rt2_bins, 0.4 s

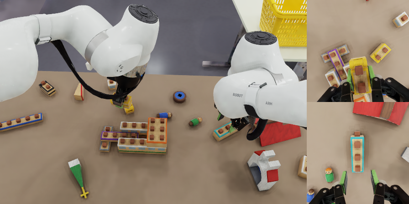R 488 -252 84, 0 -1 -100, -83 -56 0, 51. L 525 95 137, 6 24 -97, 97 -24 0, 32. Camera 12 -32 778, 62 3 -78, 4 -100 0

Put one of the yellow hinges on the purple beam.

0 131 126 123 129 127 123 105 97 144 114 129 128 154 254
